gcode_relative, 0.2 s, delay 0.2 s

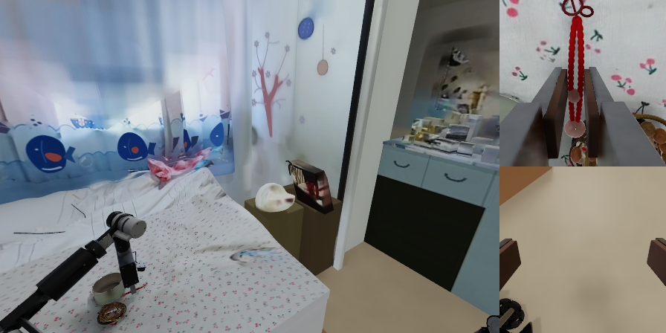R 468 -474 50, 28 0 -96, -2 -100 -1, 74. L 714 420 62, 0 0 -100, -82 -57 0, 9. Base. Camera 117 -1 747, 94 -1 -33, 0 -100 0

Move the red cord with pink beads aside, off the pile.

T2 G91 G1 X0.2 Y0.1 Z-9.4 A0.0 B0.0 C0.0 S6.5
